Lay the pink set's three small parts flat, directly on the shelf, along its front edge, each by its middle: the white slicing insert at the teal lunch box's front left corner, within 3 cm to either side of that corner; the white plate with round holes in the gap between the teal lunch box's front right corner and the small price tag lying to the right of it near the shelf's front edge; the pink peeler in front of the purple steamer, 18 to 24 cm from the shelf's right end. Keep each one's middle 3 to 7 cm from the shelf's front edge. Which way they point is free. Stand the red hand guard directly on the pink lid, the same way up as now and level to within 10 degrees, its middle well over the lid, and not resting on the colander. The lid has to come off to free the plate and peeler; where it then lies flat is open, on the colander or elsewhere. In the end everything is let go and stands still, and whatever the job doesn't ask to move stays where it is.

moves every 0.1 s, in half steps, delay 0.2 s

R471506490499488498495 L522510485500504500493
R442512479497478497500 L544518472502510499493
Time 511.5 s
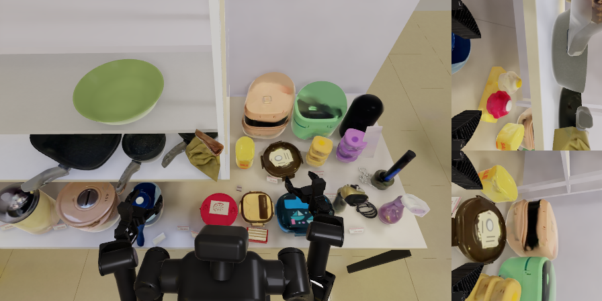C556 R578779403475531592597503525106e580798277 L411775377524527593597498475105e418793247

R440516476497476497500 L549524468500512500494e510456423
R437516476497476497494 L546526468500510500490e500446420
R433516474497474497500 L549530466499510498492
R432516473497474497500 L548530467499510498494
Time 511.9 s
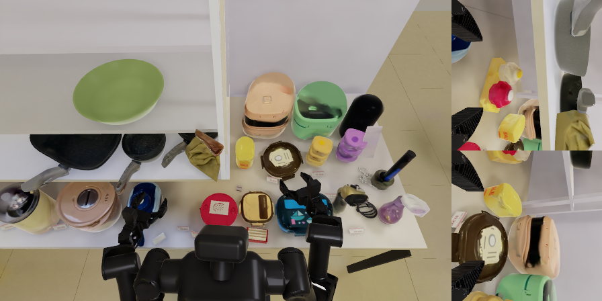C556 R568782399463533587592501539101e582797274 L419777372530525592595499469097e420788238

R435516473499474496494e527484476 L549524468500512500491e496442441
R429516472499472496495e529482482 L549524466499512498493e484434441
R436520474497474497500 L545530467496510498495
R436520474496476498495 L542528469499508498492
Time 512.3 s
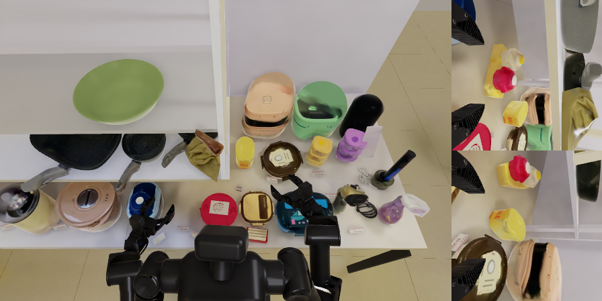C556 R554784394448534578583499556095e587794270 L429781365537524590592499462088e421778226

R435520473496474498500 L546524468502510499493e487444464
R443514477497476497500 L538524474499508498495e466442471
R443516477497478497495 L540528470497510500493
R436516474497476497500 L545524469499510498494
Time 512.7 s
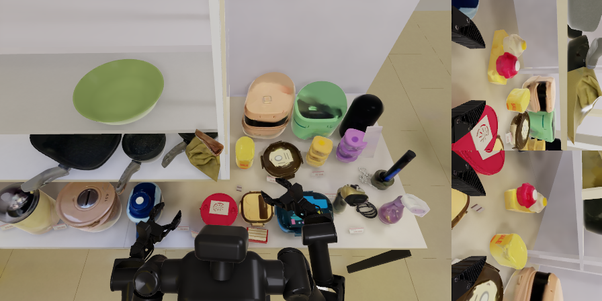C556 R540788388435537566571499571090e591791270 L438786359543523587590500456080e419767219

R449512482499480498500 L532520477499508498495e470458488
R449512482499480498495 L532518477499508498493e455454492
R440514476497476497500 L542524469497510500495
R456510484499482498500 L529520479499506498500
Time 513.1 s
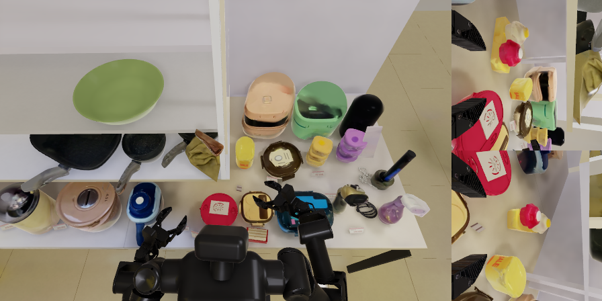C556 R531790384427538556561499579086e594790272 L444788355548522585587500451074e415760216

R457510485500482497500 L528516480499506498494e467472501
R445514480499478496500 L534518475500508500495e460468504
R437512476497476497495 L542524469500510500493
R441512478499476498495 L537522473499508498495
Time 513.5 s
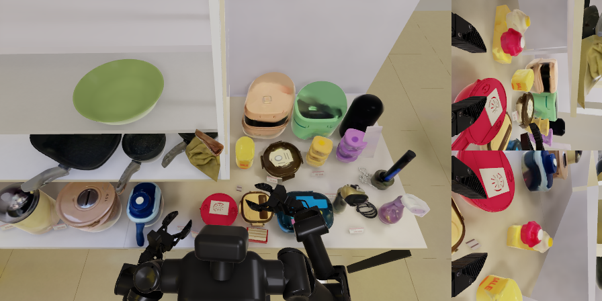C556 R520793380420541544548499588084e596789276 L451791351552522582584500446068e411755216

R445512480500478497494 L532518477499508498494
R448512480499480496500 L531516478500508500500e483490504
R452508482499480498500 L528516480500506500495e481490505
R456508484499482498500 L526514482
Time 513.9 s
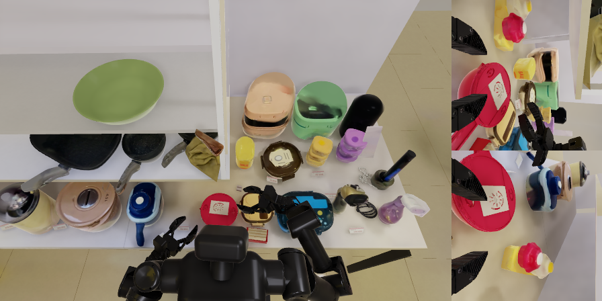C556 R509795375415543531534499594078e598788283 L458794346557521580581500442062e409752216

R462510487499484498500 L522512485499504498500
R463508486499484498500 L517510486
R468508489500488497495 L516510487500504500500
R472504491500490497495 L515508490
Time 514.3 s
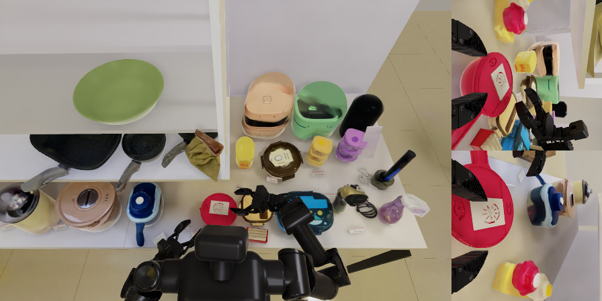C556 R500797372412544520522500597077e597788289 L462797343559521578580500440059e407752216

R482502494499492498500 L508506494
R486504496500494500500 L506504495500502500500
R486504496500494500500 L508506494
R488502494 L508504494500504500500
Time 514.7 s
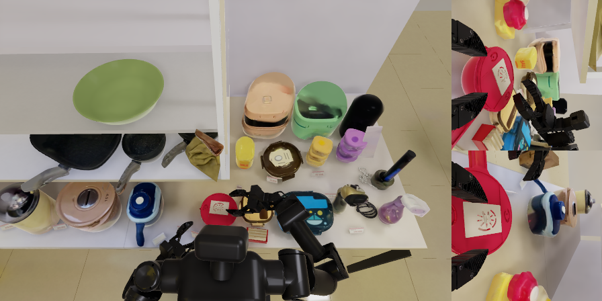C556 R496798370412545514516500599073e596788293 L464798342560521577579500439059e407751216

R489500499500496500500 L503502497e489500506
R488502497
R490502498500496500500
R489502496500496500500
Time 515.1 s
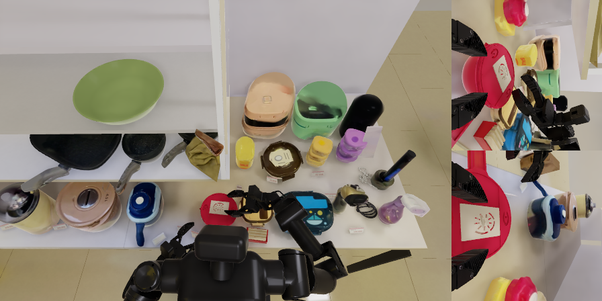C556 R494799369411545512513500599073e596788295 L465798341561521576578500437059e406751216

R488502497502496499500
R490500498
R496500501
hold
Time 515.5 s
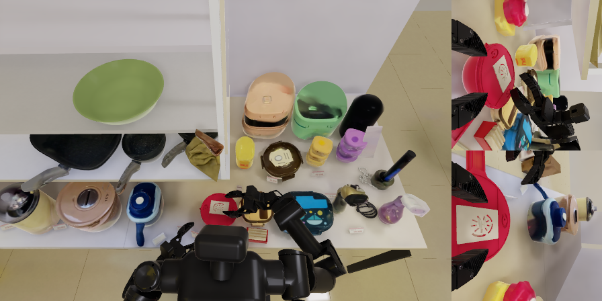C556 R492799369411545510511500599073e595788296 L465798341561521576578500437059e406751217

hold
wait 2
R484504500500498500486
R472510500500498500486
R466516499498500501478
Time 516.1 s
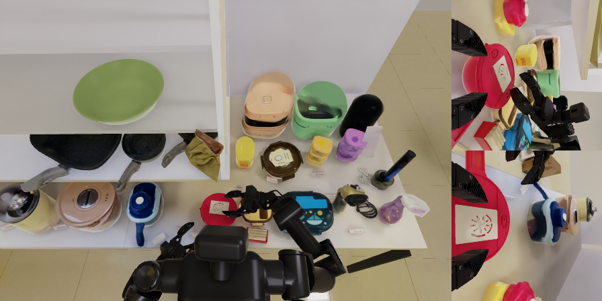C556 R491799369411545510511499599070e594788296 L465798341561521576578500437059e406751217

R470518501497500500484
R482522499499500498484
R490524500500500500491
R496516498500500500460
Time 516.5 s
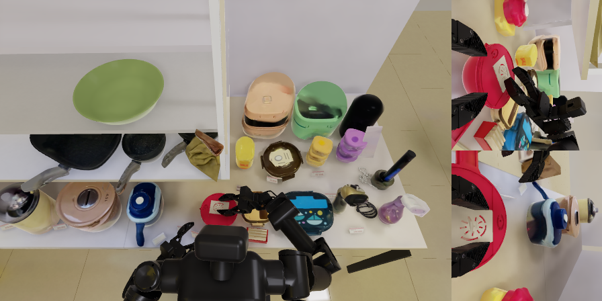C556 R485803369411545509510500599046e591790298 L465798341561521576578500437059e406751217

R499508498500502500460
R500502500500502500466
R502502499500500500474
R502502499500500500474
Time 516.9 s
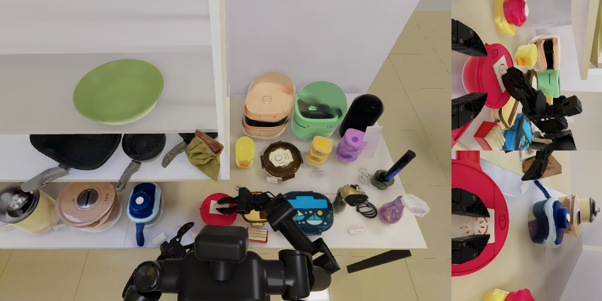C556 R485805369411545510511500599027e591790297 L465798341561521576578500437059e406751217

R500502500500500500474
R502486499499506498490
R503472500499514498490
R500474500501524502490
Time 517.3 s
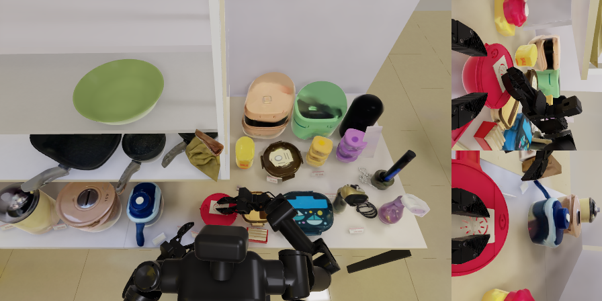C556 R485804369412546511513500599027e590791296 L465798341561521576578500437059e406751217

R499486498503530503490
R502494493500532503490
R502494493498532501490
R501494494500532503490
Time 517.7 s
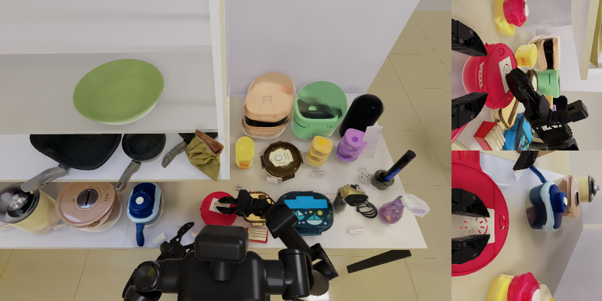C556 R486802370417546532536500593027e586795288 L465798341561521576578500437059e406751217

R498492494501532502490
R499496493498532501490 L506512501500500500487
R495492491500530503490 L512520503500500500487
R495494491500518503490 L511516501500500500490
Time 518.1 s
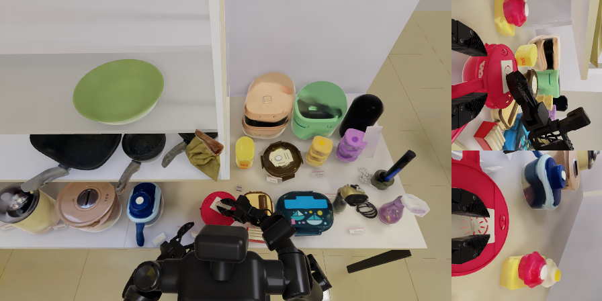C556 R488801371428546552558499581027e579798280 L465799342561521576578500438053e406753217

R492496491 L507514499500500500493
R499496498 L506516501
R498496501 L506514501
R498496501 L503512500
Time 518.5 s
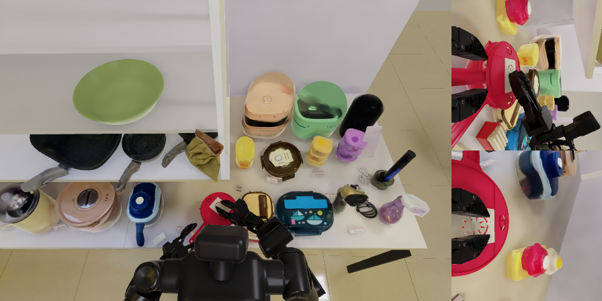C556 R487801369430546555562500578027e575800276 L467802342561521576578500438044e407755218

R498496501 L502512499
Re511496504 L502512499
Re512496506 L502512499
R503498503 L502512499
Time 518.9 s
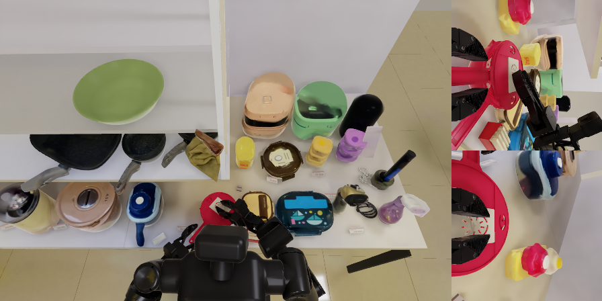C556 R487801369430546555562501578027e575800276 L467805342561521576578500438044e407757218

L502508499
L503504500500500500460
L503500500500500500460
L502500499500500500465
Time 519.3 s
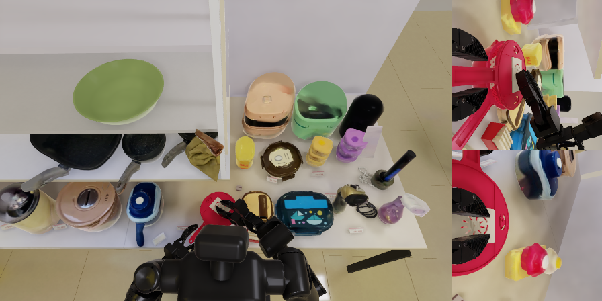C556 R487801369430546555562500578027e576799277 L467806342561521576578500438034e407757219

L502500499500500500474
L502500499500500500474
L502500499500500500474
hold
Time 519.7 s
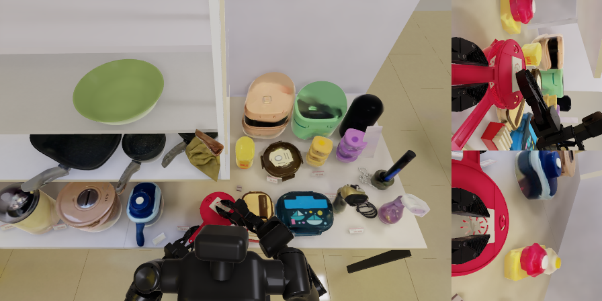C556 R487801369430546555562500578027e575800277 L467806342561521576578500437026e407757219

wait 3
R501496502488500510490
R503490503475500520490
R528482490484502513490
R552476476
R548486477 L493502503
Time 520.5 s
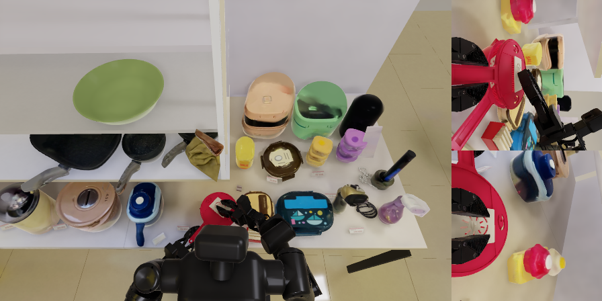C556 R489799369426545551562514578027e573800276 L468806341562521576577500437026e407757218

R548500477503502497490e551476452
R557506469e565464430
R572514465502504496490
R547510475
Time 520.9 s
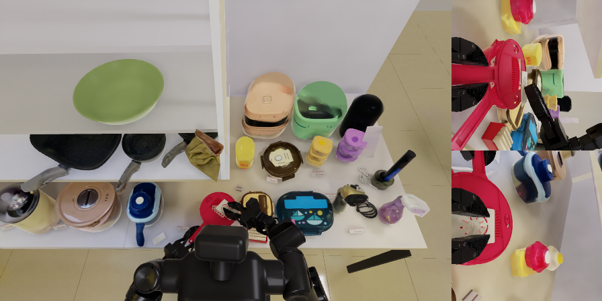C556 R499797364427544552562512578027e579797268 L467806342561521576578500438026e407757218

R544510472
R556506471502502496490
R569514465502504496490e535432410
R544512472e528448439
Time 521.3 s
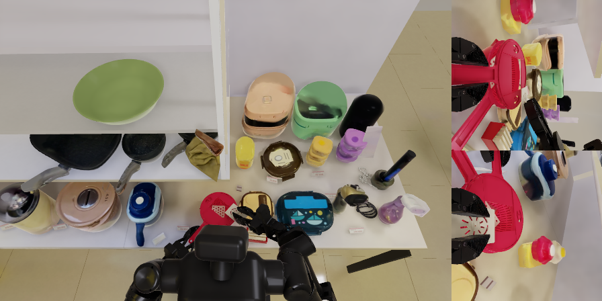C556 R510798359429545554564509577027e586789254 L467806342561521576578500438026e407757218

R547518472497502497490
R556510468500500497490
R571516464499502496490
R548516477
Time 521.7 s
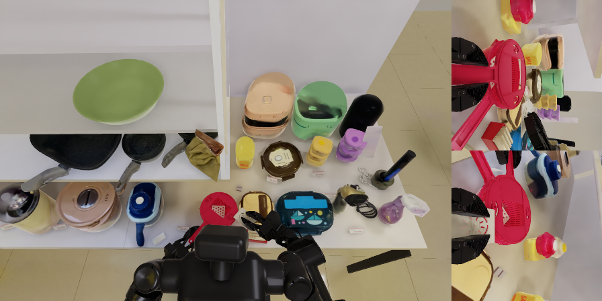C556 R520799353429544555564507577027e590778240 L467806342561521576578500438026e407757218

R548516477499504496490 L496472501
R557510469 L491446502
R568516463499504496490e483438444 L490434500
R569516465499506496490e483438450 L475448497500496500490
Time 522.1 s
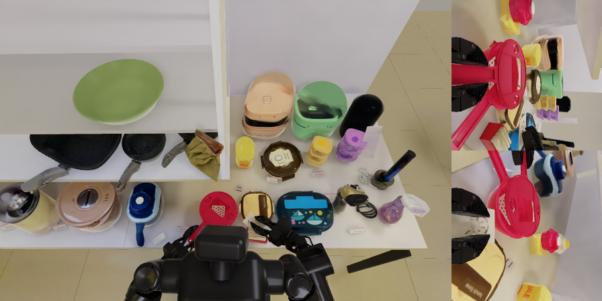C556 R530800348430544556564505576027e588768229 L466801342561521577578500438026e407754217

R567514462500504497490 L461460496500492500490
R562514468 L459470497498490501490
R562516468500504497490 L456484497498490501490
R565514466e492456478 L452494498500488500490
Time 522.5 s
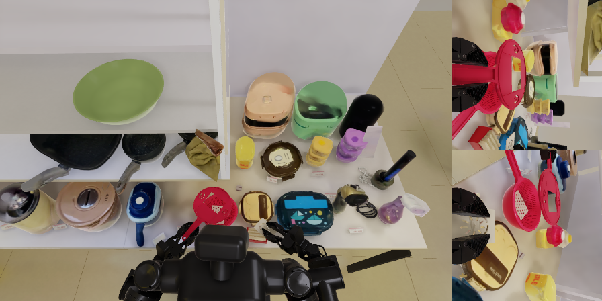C556 R545802341432544559566502575027e584757219 L458791342557521580581500442026e407746214

R556514471e503458485 L458502495498490501490e495472497
R551530471499504496490 L458502495498490501490e489470499
R551540471502506496490 L452502495498490501490
R538536477499506498490e499480493 L463504496498492501490
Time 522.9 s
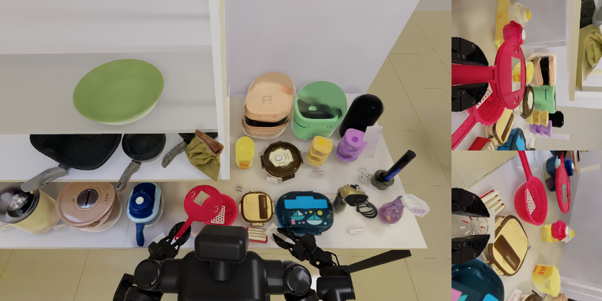C556 R556805336435545561568499573027e582752216 L449790342551520584586500448026e409740213

R517546486497510500490e507488499 L466504496498492501490
R505566491497510500490 L458500495500490500490e493476501
R498550491497506503490 L469502497500492500490e484478505
R497540505500508503490 L473506496498494501490
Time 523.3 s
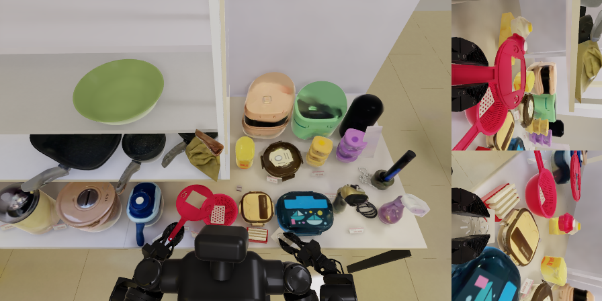C556 R560814334439546565572499569027e581751215 L442790341545520587589500454026e409737212

R497550515500512500490e510516510 L466502496498492501490
R495550522498512501490e518518516 L461502496498490501490
R490540526498506501490 L463502496500492500490
R494520518500504500514 L469502497500492500490e488482504
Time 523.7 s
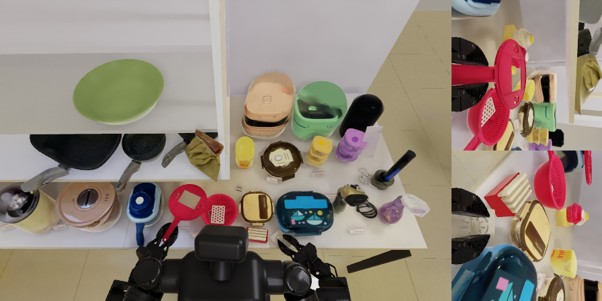C556 R560823337444546569577500563027e581755217 L436790341541521589591500458026e407734212

R497506505500502500510 L472502497498494501490e484480505
R492474493498496501508e516474497 L482502497497496500490
R487446487498490501500e521454491 L485502497
R489450486499490498500 L489502496
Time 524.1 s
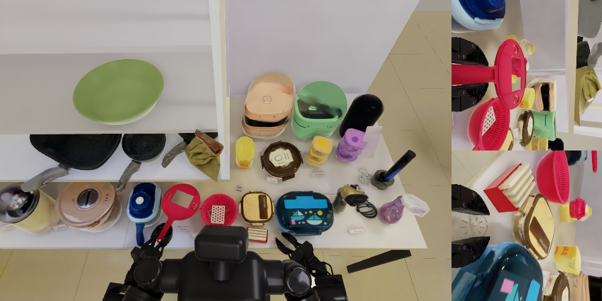C556 R559824339444545570578501562035e583756218 L430790341537521591593500462026e407732212

R488458492499490498500 L490502498498498501490
R486460496500488500500 L492502499e488490504
R488462497502488499500 L492502499500496500490e487490506
R490472498499490498500 L496502498
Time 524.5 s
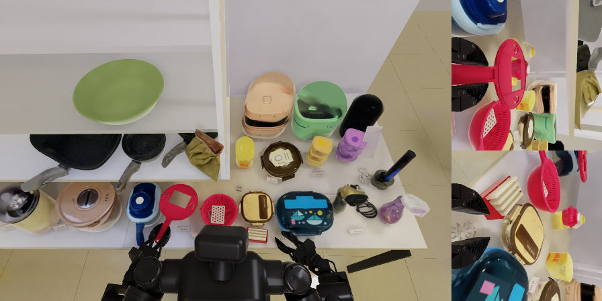C556 R557813338439545565573500569036e586750217 L428790341535521591593500464026e406731213

R492478499499492498500 L497504497
R492482499
R493486498500496500500
R493488498498494501500
